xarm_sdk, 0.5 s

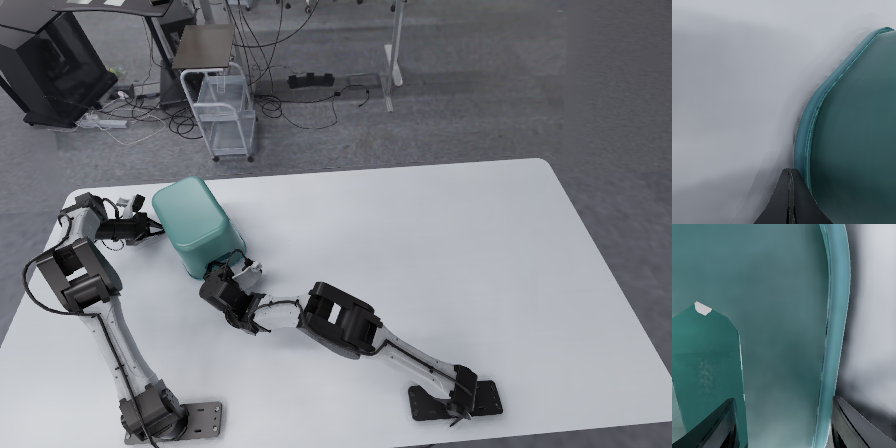R 358 255 31, 81 47 -36, -29 -22 -93, 48. L 519 441 13, 39 -63 -67, -4 -74 67, 0. Camera -93 -49 889, 56 -3 -83, -7 -100 -1
right.set_servo_cartesian([358.3, 254.8, 31.1, -111.0, -2.3, -58.8])
right.set_gripper_position(411)
left.set_servo_cartesian([518.8, 441.4, 12.7, 135.2, -18.5, 14.0])
left.set_gripper_position(0)

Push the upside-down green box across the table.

right.set_servo_cartesian([366.9, 246.3, 32.2, -110.4, -0.4, -56.1])
right.set_gripper_position(418)
left.set_servo_cartesian([510.8, 432.1, 0.2, 138.4, -16.0, 11.6])
